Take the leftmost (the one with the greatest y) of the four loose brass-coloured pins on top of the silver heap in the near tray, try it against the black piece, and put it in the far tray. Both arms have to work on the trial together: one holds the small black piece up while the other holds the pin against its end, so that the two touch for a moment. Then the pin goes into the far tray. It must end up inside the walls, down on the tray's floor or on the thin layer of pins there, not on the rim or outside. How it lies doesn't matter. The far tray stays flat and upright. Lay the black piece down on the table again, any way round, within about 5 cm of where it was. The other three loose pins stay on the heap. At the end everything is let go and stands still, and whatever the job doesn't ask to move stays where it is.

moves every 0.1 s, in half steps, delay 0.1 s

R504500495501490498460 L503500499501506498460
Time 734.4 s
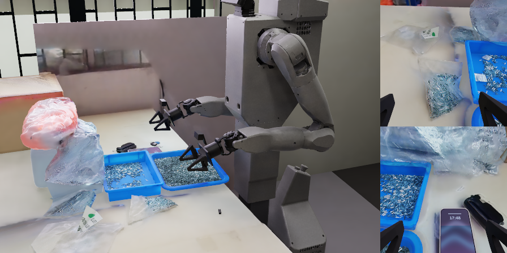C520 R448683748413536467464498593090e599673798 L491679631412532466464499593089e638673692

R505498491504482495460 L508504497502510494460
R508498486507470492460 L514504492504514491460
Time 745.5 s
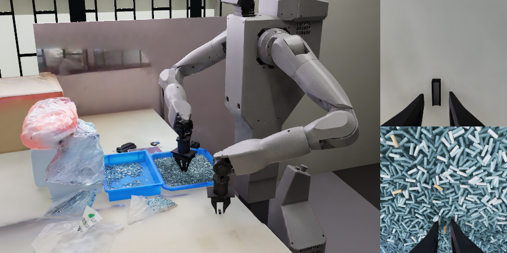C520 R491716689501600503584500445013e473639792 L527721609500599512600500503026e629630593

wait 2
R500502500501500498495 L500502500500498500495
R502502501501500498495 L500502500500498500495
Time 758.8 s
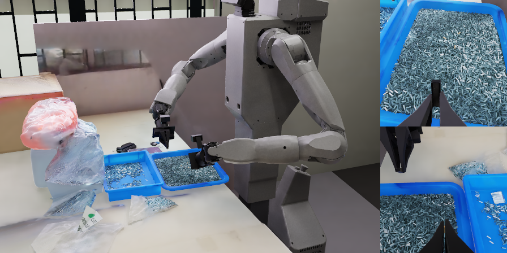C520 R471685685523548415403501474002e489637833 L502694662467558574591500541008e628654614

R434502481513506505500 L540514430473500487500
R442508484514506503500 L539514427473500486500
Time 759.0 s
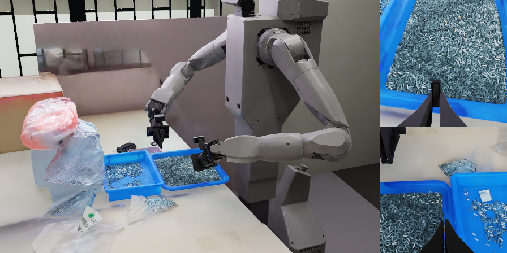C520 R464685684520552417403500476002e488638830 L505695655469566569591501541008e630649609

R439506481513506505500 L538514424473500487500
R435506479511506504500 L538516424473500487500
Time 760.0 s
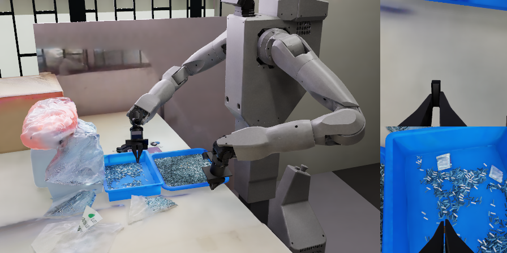C520 R439702678510573432401500486002e480640811 L521703623485593532592501540008e634628594

R471538487 L525532452475500488500
R483528487 L512526457481498493500
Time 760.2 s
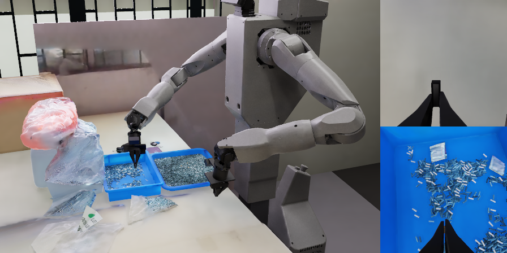C520 R436708678509575434401500487002e479641808 L524708619490597524592500540008e634627593

R488524491 L511530461483500494500
R491526495 L512534464483500494500
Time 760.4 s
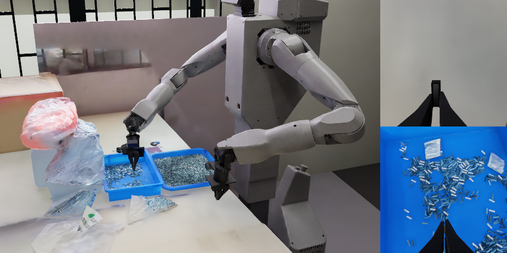C520 R434711677509575434401500487002e479642806 L525710615492598518592500540008e633626592

R495520496 L511526476488500493500
R498512495 L503520482493498497500
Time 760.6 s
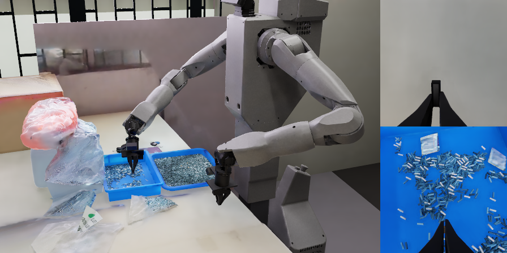C520 R434714677508575434401500487002e480643804 L527714612494599513592500540008e632627592

R497504492 L499518487
R496502494 L504522491
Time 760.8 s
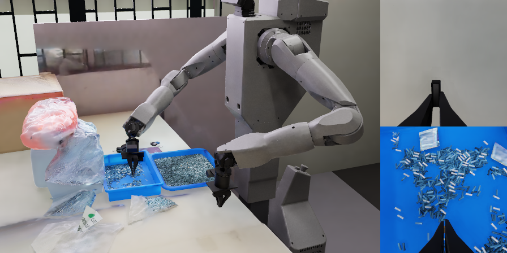C520 R434716677508575434401500487002e480644804 L527715611495599511592500540008e632627593

R498502495 L503520493
R497504497 L502518490
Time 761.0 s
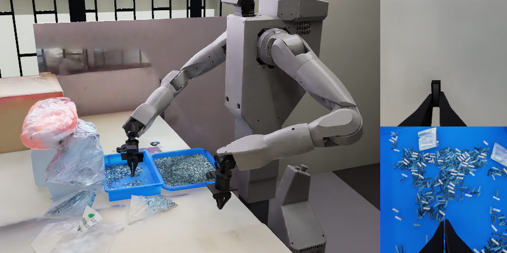C520 R434717677508575434401500487002e480644803 L527717611495599511591500541008e632628593

R498500495 L503514493
R498500495 L500514494
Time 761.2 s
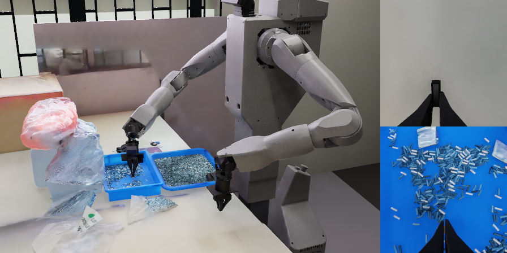C520 R433718677508575434401500487002e480644803 L528718610495599511591500541008e632629594

R498502495 L500514494
R497500497 L500512494
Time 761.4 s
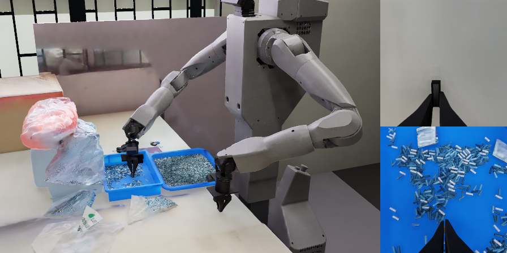C520 R433719677508575434401500487002e480644802 L528720610495599511591500541008e632629594

R499498497 L500506496
R498492495 L498502495
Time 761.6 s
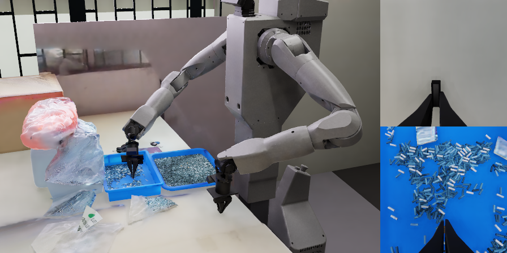C520 R433719677508575434401500487002e480645802 L528720610495599511591500541008e632630594

R498492495 L500500496
R497492497 L500500496
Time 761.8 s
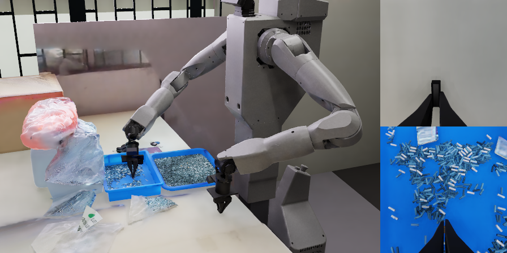C520 R434719677509575434401500487002e481645802 L528720610495599511591500541008e632630594

R499494497
R498496499
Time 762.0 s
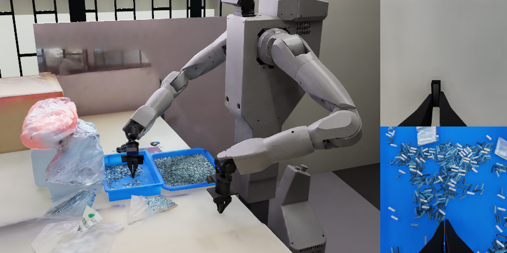C520 R434719677509575434401500487002e481645802 L528721610495599511591500541008e632630594

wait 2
R500500500500500500529 L501500498500500500523
R500500500500500500529 L501500498500500500523
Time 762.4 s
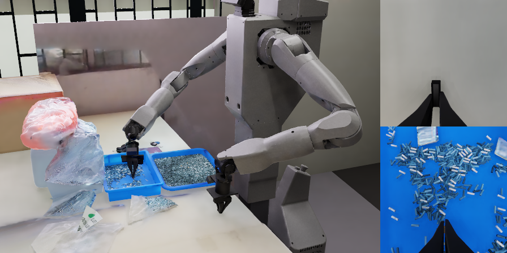C520 R434719677509575434401500487007e481645802 L528721610495599511591500541012e632630594

R498498499500500500518 L500500500500500500514
hold
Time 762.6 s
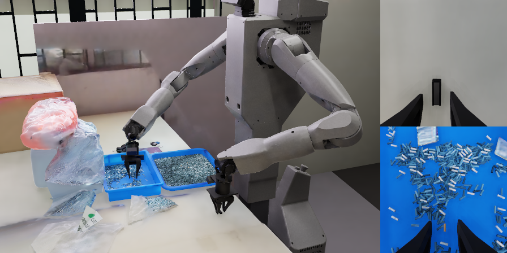C520 R434719677509575434401500487029e481645802 L528721610495599511591500541029e632630594

hold
hold
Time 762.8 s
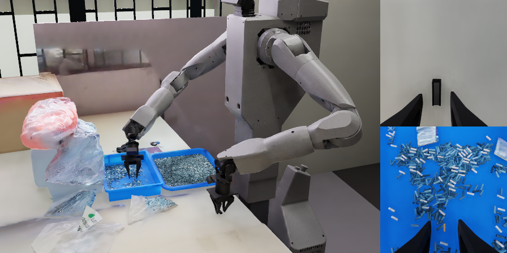C520 R434719677509574434401500487029e480645802 L528721610495599511591500541029e632630594

hold
R500492500 L500494500
R502486501 L500488500
R501460503 L503470499
R498440510 L503454497
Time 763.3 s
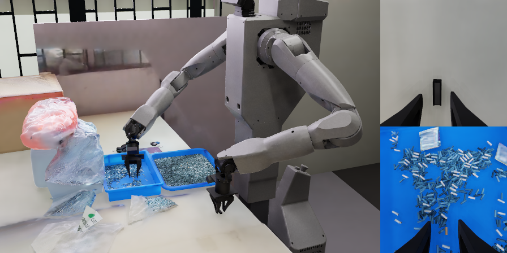C520 R435717676509574434401500486029e480644803 L527719610494599511591501540029e632629594

R494414526 L510436491
R495402536 L515424489
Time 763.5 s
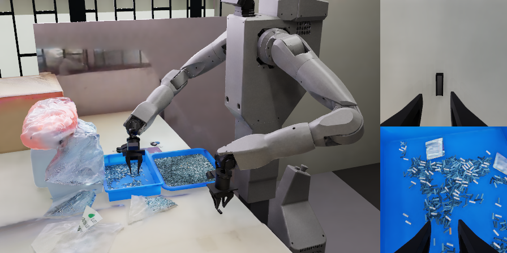C520 R436711676510574433401500486029e479642805 L527714609494599511591501541029e633626592

R503400553 L527418480
R508406563 L533432476
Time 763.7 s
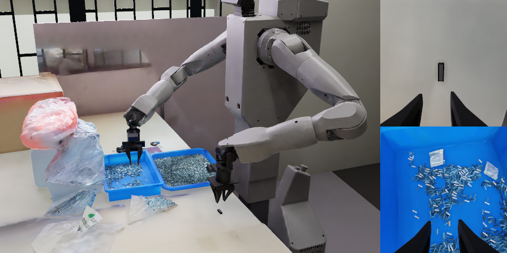C520 R436701679509574433401500486029e478639811 L528706608493599511591502541029e634619589

R506448547e509484549 L531456482
R503466542e513492539 L532474489
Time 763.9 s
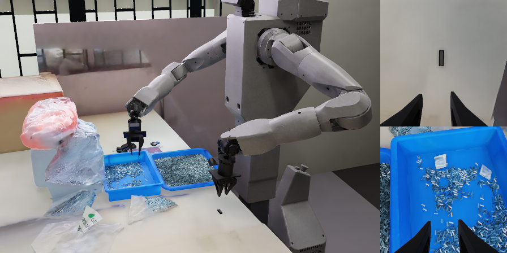C520 R437691684509573433401500486029e478635817 L529699605493599510591502541029e635610586

R507492522 L523484496
R524484526 L525490497
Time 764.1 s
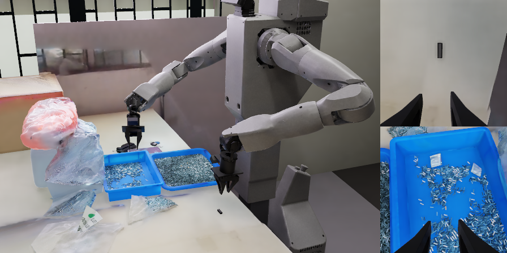C520 R435688687507574433401498487029e479635820 L531696604493599510591502541029e635604584

R507488522 L519488495
R500494517 L516490498
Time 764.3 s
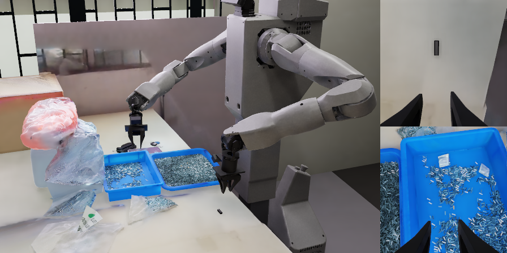C520 R438687688510574433401500486029e480634822 L532694603494599510591502541029e635600583

R495502509 L518500505
R499502504 L514506508
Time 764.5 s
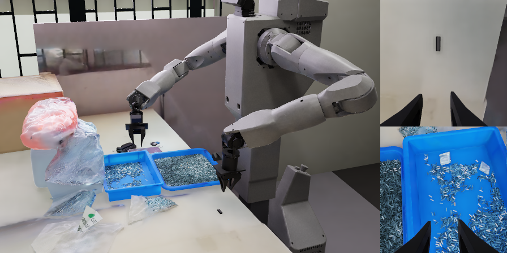C520 R438686690510574433401500486029e480633823 L533693602494599509591502541029e635597582

L508506507
L503502503
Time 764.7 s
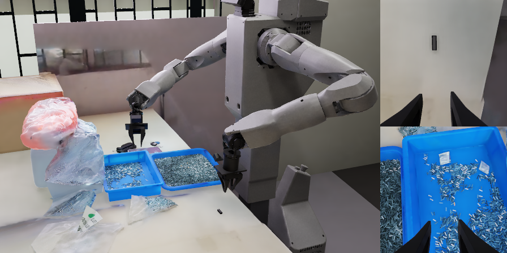C520 R438686690509574433401500486029e480633823 L534693603495599509591501540029e635596582

hold
hold
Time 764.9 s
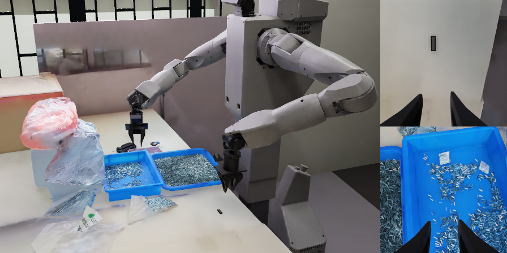C520 R438686690509574433401500486029e480633823 L534693603495599510591501540029e635596582

hold
hold
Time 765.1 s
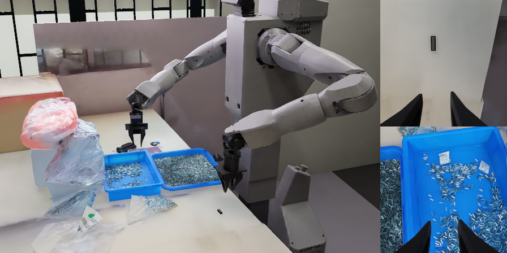C520 R438686690509574433401500486029e480633823 L534693603495599510591501540029e635596582

hold
hold
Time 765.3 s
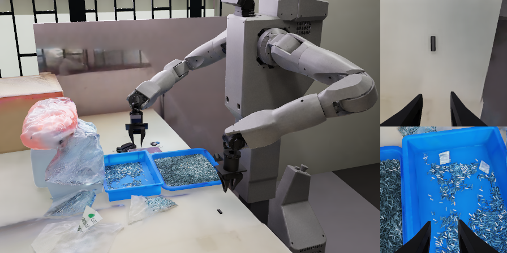C520 R438686690509574433401500486029e480633823 L534693603495599510591501540029e635596582

hold
hold
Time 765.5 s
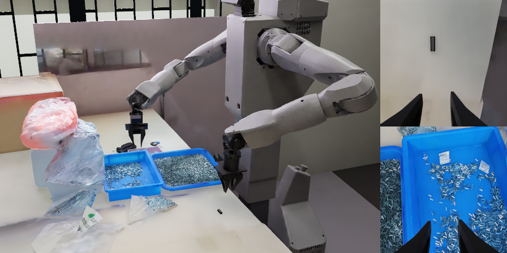C520 R438686690509574433401500486029e480633823 L534693603495599510591500540029e635596582

hold
hold
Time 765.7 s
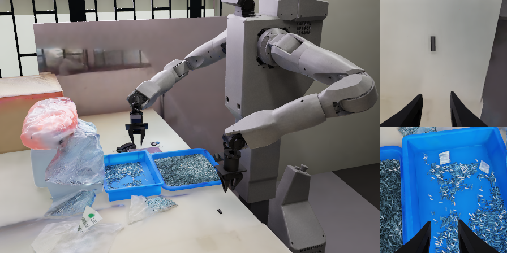C520 R438686690509574433401500486029e480633823 L534693603495599510591501540029e635596582

hold
hold
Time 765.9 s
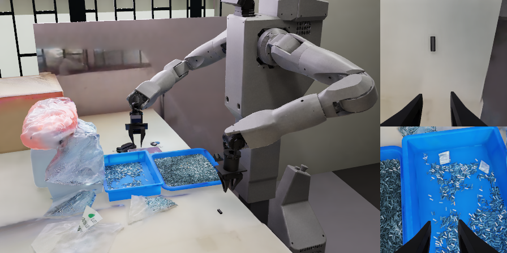C520 R438686690509574433401500486029e480633823 L534693603495599510591501540029e635596582

done
